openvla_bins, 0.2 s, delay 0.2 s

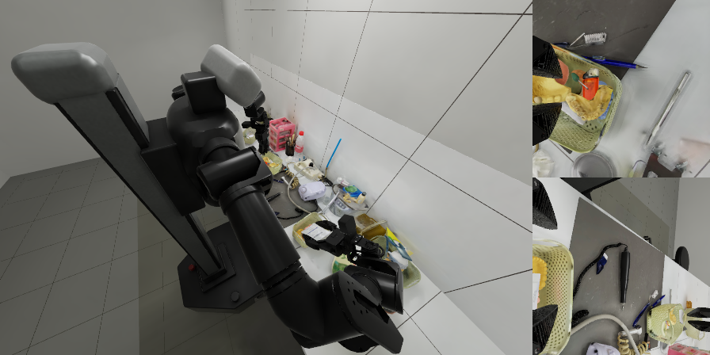R 186 220 718, -53 -10 84, 78 -45 44, 81. L -8 -163 1109, 13 73 67, 48 -63 60, 26. Camera 810, 0 -70 -71

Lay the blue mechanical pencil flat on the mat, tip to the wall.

128 128 128 128 128 128 224 109 140 146 119 151 131 72
